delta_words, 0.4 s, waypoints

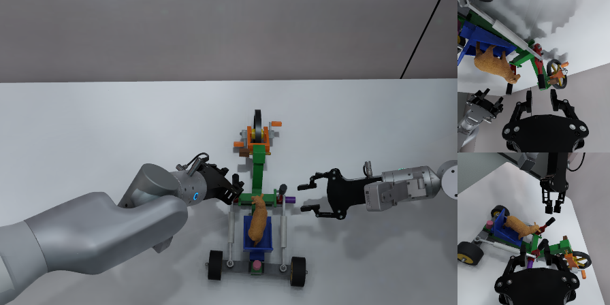R 145 913 356, -95 32 -1, -17 -47 87, 31. L 1 896 383, 44 79 43, -71 2 70, 32. Camera 1052, 0 90 44, 100 0 0

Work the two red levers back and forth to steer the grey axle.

R right 3 down 10 away 21 tipnear 23 cw 14 tipleft 6 open 1 L tipaway 0 open 1
